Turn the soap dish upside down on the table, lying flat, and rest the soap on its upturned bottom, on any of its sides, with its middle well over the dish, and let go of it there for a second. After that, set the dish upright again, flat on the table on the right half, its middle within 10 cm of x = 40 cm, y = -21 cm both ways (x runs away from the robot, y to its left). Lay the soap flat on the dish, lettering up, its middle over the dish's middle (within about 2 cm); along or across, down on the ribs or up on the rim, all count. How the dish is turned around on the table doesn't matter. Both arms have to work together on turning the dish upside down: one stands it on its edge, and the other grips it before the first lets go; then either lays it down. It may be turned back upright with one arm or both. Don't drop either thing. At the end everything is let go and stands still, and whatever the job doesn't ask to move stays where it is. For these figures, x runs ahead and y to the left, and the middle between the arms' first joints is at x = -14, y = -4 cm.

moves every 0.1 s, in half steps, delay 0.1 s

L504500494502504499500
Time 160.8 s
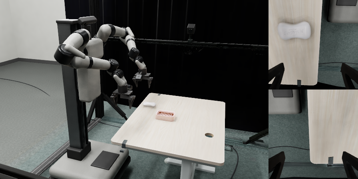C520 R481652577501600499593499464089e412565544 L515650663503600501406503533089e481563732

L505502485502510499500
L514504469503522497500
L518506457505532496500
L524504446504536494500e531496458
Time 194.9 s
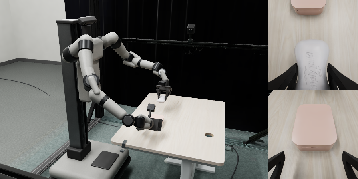C520 R525674568528547584594502467088e440606556 L546664633480582446406500535045e487608718

R502498499
hold
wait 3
R500512506
R502524512
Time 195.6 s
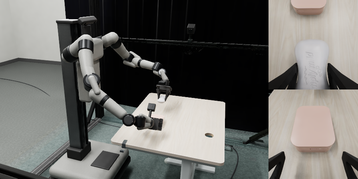C520 R525674569529547584594501467088e441605557 L546664633480582446406500535045e487608719

R504534518
R504538522
R499534532
R502520540
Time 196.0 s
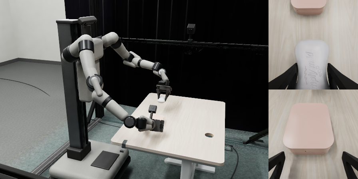C520 R527678571530547583594500467088e444608560 L546664633480582446406500535045e487608719

R509508540
R512502538
R509502531
R504504518
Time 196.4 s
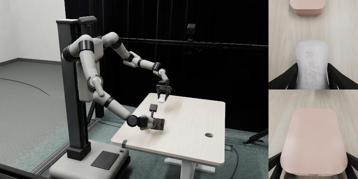C520 R529680581528546584595500468088e444609561 L546664633480582446406500535045e487608719

R500504506
R499504503
R499504496498502501491
R497504497498502501491
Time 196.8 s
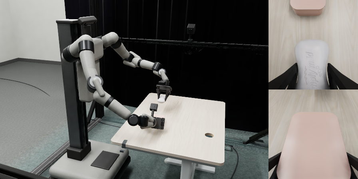C520 R530680583529546584595500468088e444609561 L546664633480582446406500535045e487608719

R497504497499502503493
R496504495499502503493
R497502497501500502493
R499496496494500502490
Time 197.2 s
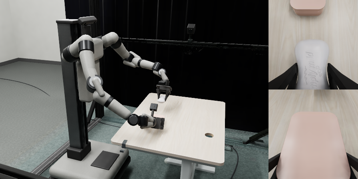C520 R530680583529547583594500467086e443608560 L546664633480582446406500535045e487608719

R497488497489500504490
R497474493478500508504
R499462485469502509500
R502456478463500510490
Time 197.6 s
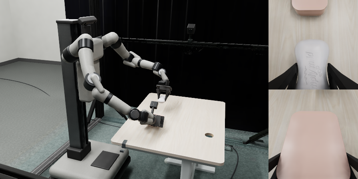C520 R529678583526557578594502467086e441602556 L546664633480582446406500535045e487608719

R503456475463502510490
R504458477463500510504
R501464480461498510500
R503466480460500509500
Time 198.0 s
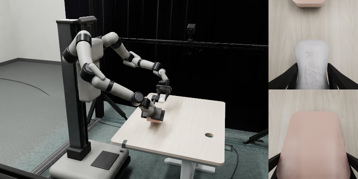C520 R528671580520577561594503466086e440588552 L546664633480582446406500535045e487608719

R504466483462500508490
R504468483461498510490
R505470485461498510504
R505470496463498510500e520470514
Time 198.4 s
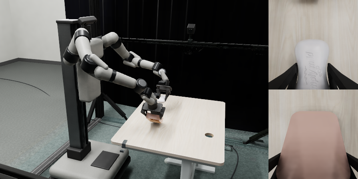C520 R527667574512592536593502464086e442578552 L546664633480582446406500535045e487608719

R504472500464496512500e523474517
R501478497464496513490
R501480497464496512490
R504480499464498512504
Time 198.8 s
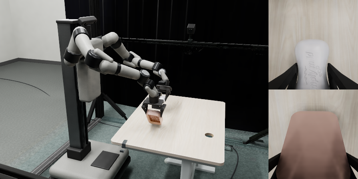C520 R526663572503599511593501464086e447572556 L546664633480582446406500535045e487608719

R504484500464498512500
R507490502464498513500
R506494504464498513490
R507496508466496511490
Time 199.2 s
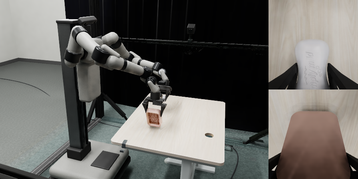C520 R526661570493599484593501464086e455569564 L546664633480582446406500535045e487608719

R509498512470496511504
R509500512476498509500
R509500512481498505500
R506498511487498505490
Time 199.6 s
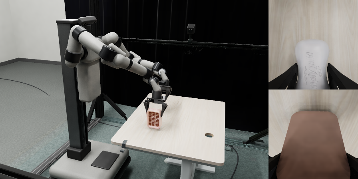C520 R527662571486593465593500464086e462570573 L546664633480582446406500535045e487608719

R505498507491498504490
R503496501496500500504
R501496502
R503496501
